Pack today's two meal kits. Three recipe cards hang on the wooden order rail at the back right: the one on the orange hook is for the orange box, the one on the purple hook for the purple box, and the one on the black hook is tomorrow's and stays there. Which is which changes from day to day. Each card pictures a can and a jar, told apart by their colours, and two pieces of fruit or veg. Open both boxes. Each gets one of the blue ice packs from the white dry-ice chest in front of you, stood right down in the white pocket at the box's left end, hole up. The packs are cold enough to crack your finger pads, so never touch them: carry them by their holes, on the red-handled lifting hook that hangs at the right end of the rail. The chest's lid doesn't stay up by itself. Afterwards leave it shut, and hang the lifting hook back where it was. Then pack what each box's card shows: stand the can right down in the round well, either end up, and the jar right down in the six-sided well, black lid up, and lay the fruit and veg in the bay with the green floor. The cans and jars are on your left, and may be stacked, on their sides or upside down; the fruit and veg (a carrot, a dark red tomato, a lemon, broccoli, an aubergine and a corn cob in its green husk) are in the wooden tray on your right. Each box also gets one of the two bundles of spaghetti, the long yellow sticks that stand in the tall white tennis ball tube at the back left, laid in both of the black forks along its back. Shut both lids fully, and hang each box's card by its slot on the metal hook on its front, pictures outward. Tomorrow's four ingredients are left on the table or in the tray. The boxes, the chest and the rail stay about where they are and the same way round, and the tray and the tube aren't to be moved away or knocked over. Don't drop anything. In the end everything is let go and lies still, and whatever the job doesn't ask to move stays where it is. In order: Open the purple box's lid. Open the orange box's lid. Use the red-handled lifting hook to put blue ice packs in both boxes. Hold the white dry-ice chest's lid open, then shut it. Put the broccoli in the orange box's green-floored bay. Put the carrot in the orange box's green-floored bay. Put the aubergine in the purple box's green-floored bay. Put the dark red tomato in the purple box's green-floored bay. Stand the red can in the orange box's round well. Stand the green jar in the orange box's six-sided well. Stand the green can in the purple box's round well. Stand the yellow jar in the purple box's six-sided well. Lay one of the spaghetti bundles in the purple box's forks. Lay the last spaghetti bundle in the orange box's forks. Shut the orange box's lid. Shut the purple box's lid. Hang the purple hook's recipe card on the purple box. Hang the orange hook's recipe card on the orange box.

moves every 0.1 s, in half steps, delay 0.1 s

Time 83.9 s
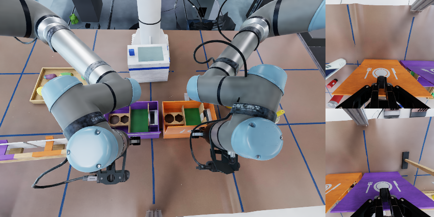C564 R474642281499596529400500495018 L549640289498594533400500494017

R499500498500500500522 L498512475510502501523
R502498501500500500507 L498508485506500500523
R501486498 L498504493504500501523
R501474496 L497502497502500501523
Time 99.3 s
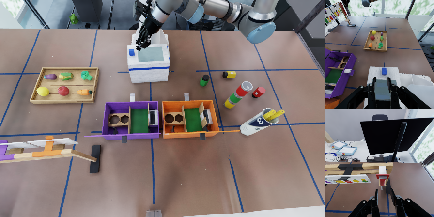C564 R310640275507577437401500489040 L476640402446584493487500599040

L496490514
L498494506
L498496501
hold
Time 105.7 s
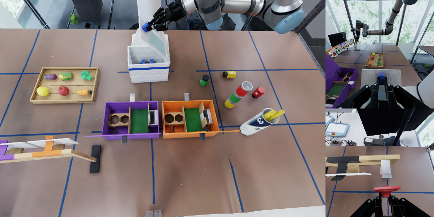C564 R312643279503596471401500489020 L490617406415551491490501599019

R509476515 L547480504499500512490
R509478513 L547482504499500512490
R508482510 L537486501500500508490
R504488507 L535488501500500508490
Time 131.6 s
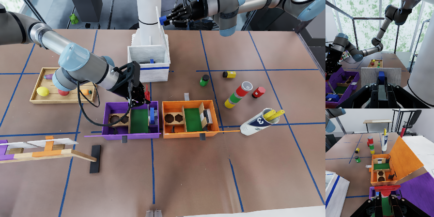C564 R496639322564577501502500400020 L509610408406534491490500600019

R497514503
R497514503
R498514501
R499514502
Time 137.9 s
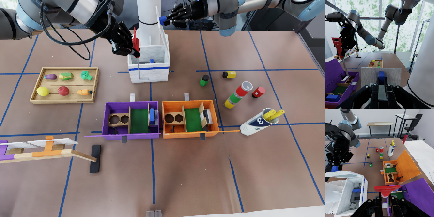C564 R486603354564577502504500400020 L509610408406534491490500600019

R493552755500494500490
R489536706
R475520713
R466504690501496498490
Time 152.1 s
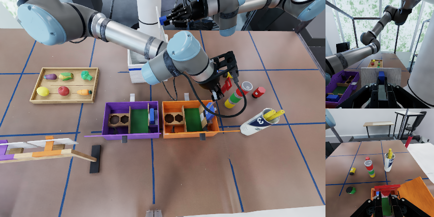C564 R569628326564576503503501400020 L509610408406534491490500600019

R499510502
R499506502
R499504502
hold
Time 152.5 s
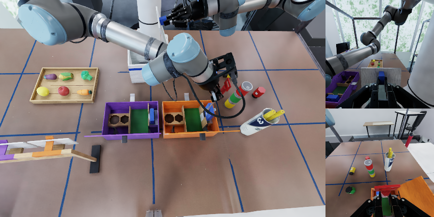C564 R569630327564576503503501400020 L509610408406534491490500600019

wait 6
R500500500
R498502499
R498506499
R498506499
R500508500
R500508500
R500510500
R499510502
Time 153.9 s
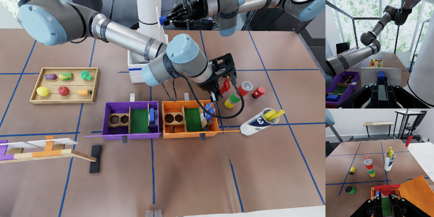C564 R569631327564576503503501400020 L509610408406534491490500600019

R500510500
R500510500
R500510500
R500510500
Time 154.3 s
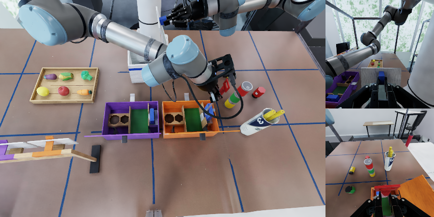C564 R569631327564577503503501400020 L509610408406534491490500600019

R500510500
R500510500
R500510500
R499510502
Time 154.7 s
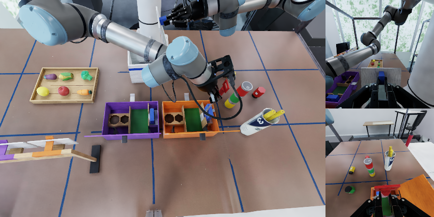C564 R569632327564577503503501400020 L509610408406534491490500600019

R501510502
R501510502
R500512500
R500512500
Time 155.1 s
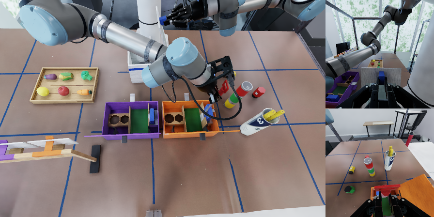C564 R569633327564577503503501400020 L509610408406534491490500600019

R500512500
R500510500
R502510501
R502510501
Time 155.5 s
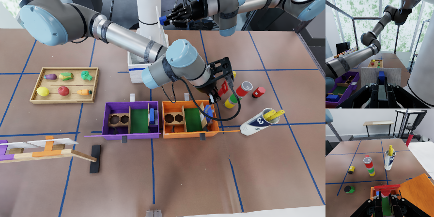C564 R569634327564577503503501400020 L509610408406534491490500600019

R502510501
R502508501
R502508501
R502506501
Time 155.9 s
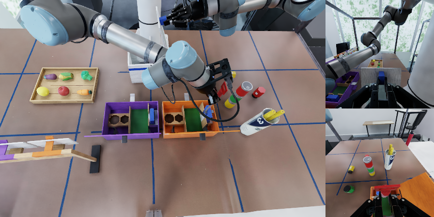C564 R569636327564577503503501400020 L509610408406534491490500600019

R502506501
R503506503
R503508503
R503508503
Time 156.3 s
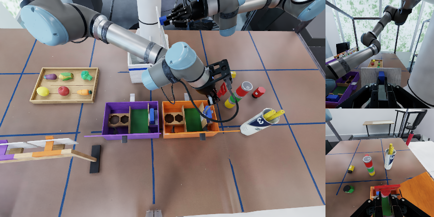C564 R568637327564577503503501400020 L509610408406534491490500600019

R502508501
R502508501
R502506501
R504506501
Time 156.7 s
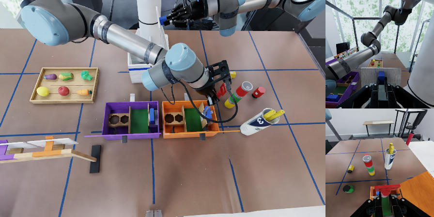C564 R568638327564577503503501400020 L509610408406534491490500600019

R504506501
R504506501
R504506501
R504504501
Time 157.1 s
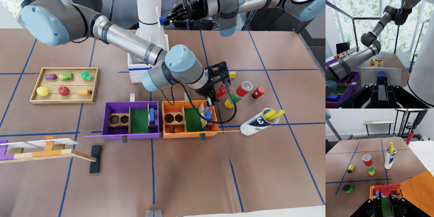C564 R568639327564577503503501400020 L509610408406534491490500600019

R504504501
R506504502
R505504503
R505504503
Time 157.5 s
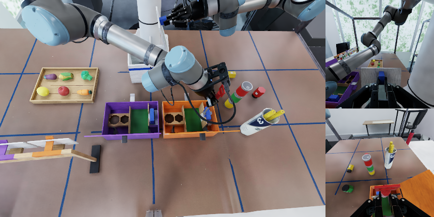C564 R568640327564577503503501400020 L509610408406534491490500600019

R505506503
R504506501
R504506501
R504504501
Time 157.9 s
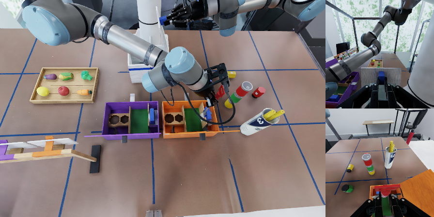C564 R568641327564577503503501400020 L509610408406534491490500600019

R504504501
R504504501
R506504502
R506504502
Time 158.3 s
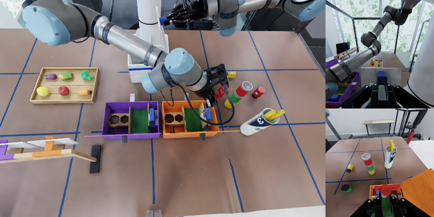C564 R568642327564577503503501400020 L509610408406534491490500600019

R506506502
R506506502
R503506503
R503504503
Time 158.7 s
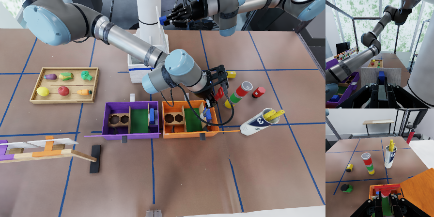C564 R568643327564577503503501400020 L509610408406534491490500600019

R503504503
R504504501
R504504501
R504502501
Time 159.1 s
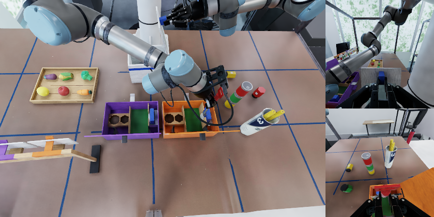C564 R568644327564577503503501400020 L509610408406534491490500600019

hold
R500500500
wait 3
R494500500
R488500499
R482502499
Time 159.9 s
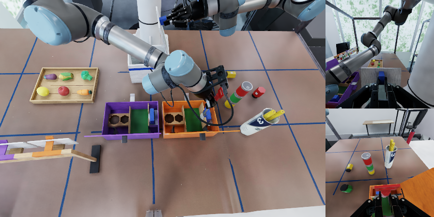C564 R568644327564576503503501400020 L509610408406534491490500600019

R478502498
R468502496
R460502494
R462502494
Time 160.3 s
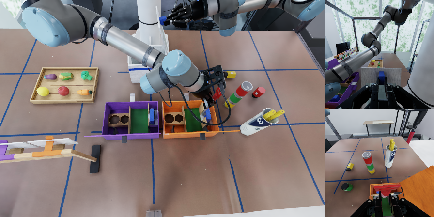C564 R566644327564576503503501400020 L509610408406534491490500600019

R458500495
R456500495
R460500496
R468494496
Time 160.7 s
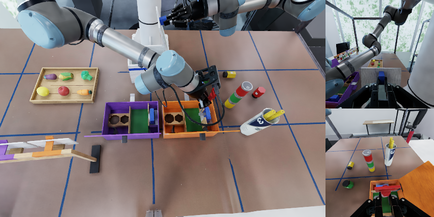C564 R561644327564576503503501400020 L509610408406534491490500600019

R476488496
R483482495
R487478494
R491446496
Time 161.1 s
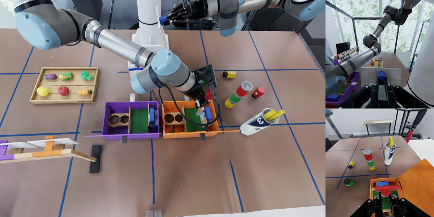C564 R558643327564576503503501400020 L509610408406534491490500600019

R495414497
R497384497
R497366497
R491372496
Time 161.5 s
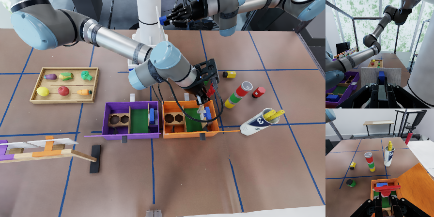C564 R558634326564577503503501400020 L509610408406534491490500600019

R483380493
R479400494
R473418493
R477444494
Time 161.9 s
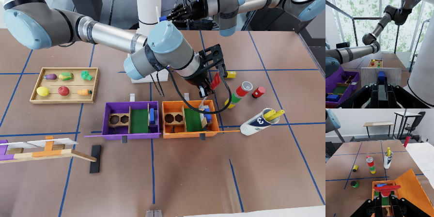C564 R556620326564577503503501400020 L509610408406534491490500600019

R481468493
R489482495
R493492496
R497496497
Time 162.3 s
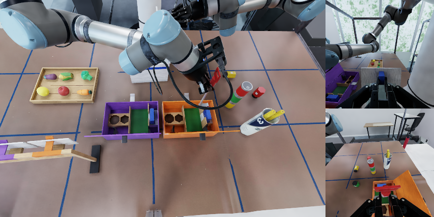C564 R554615326564576503503501400020 L509610408406534491490500600019

R497498497
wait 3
R489504495500502500490
R456516480499508502490
R404532462501518504490
R342548442502528509490
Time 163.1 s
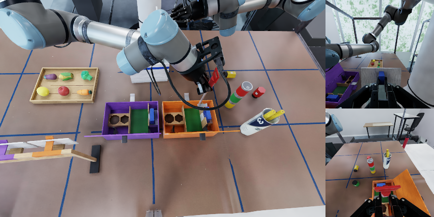C564 R552615324564577502502501400020 L509610408406534491490500600019

R275558426501540511490
R309548439502534509490
R264546438502542509490
R225540444502548509490
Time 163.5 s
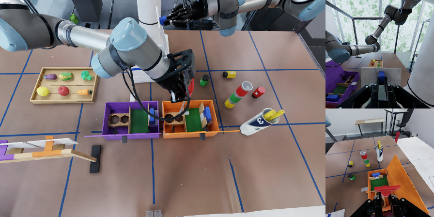C564 R530622317561579494489501401020 L509610408406534491490500600019

R274530457500540508490
R232520464500546508490
R206508478500550508490
R262502487498542506490
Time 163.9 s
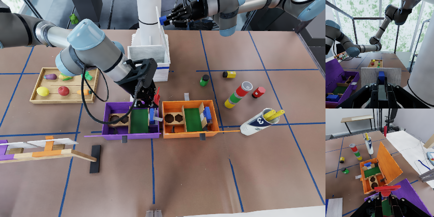C564 R500626311556581484471501404020 L509610408406534491490500600019

R235490500498546506490
R229478515498548506490
R287478516499538504490
R284468528499540504490
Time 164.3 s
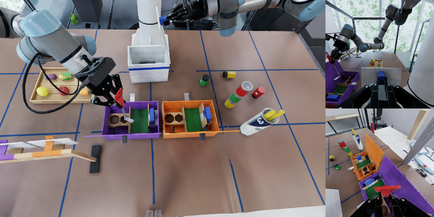C564 R468625310550583473453499412020 L509610408406534491490500600019

R298462536499538504490
R316460538499536504490
R353466533499530502490
R402474526499520502490
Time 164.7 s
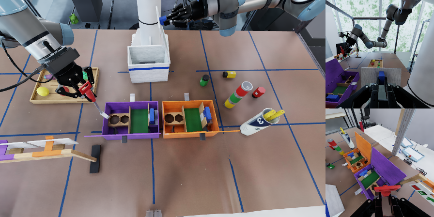C564 R443621314543583465440498420020 L509610408406534491490500600019

R442484516500512500490
R471492509500506500490
R486496505
R496498501
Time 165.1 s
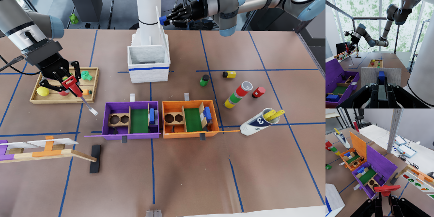C564 R434619316541583463435498424020 L509610408406534491490500600019

hold
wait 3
R477510479498506499490
R402534426498522501490
R286566363496546501490
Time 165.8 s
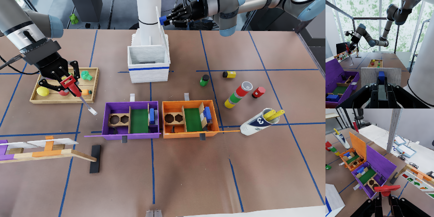C564 R432619315540583462434498425020 L509610408406534491490500600019

R298562372498542501490
R183584338496562501490
R245564379496548499490
R301548414498536499490
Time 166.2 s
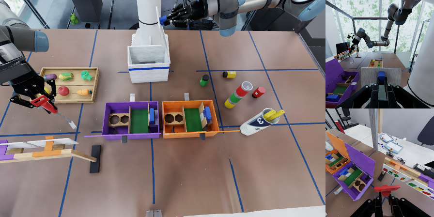C564 R408626299532583454421496438020 L509610408406534491490500600019

R205560410497552497490
R265546434497542497490
R139564434495562495490
R208550456495548497490
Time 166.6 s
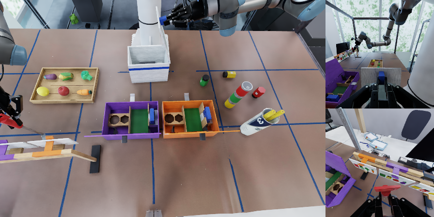C564 R377633288523582447411496455020 L509610408406534491490500600019

R276538472497536497490
R216544493495546495490
R283534500497536495490
R229540517495544495490
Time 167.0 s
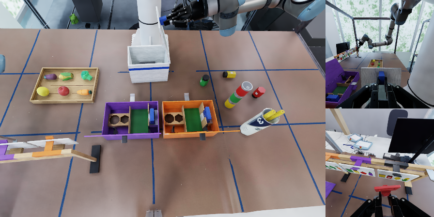C564 R344638283514581442404497473020 L509610408406534491490500600019

R292530520495534495490
R313528525495530495490
R375518521497520497490
R420512514499514498490
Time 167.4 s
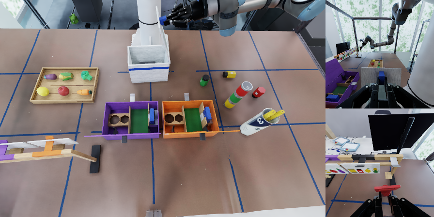C564 R317642285507579439401499488020 L509610408406534491490500600019

R456508509500508500490
R478504505
R489504503
R493502502
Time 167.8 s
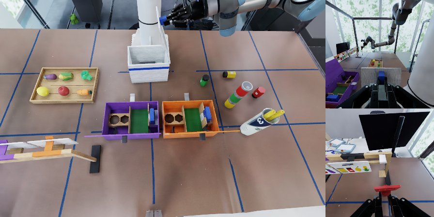C564 R310643286504579439400499492020 L509610408406534491490500600019

R496502501
hold
hold
hold
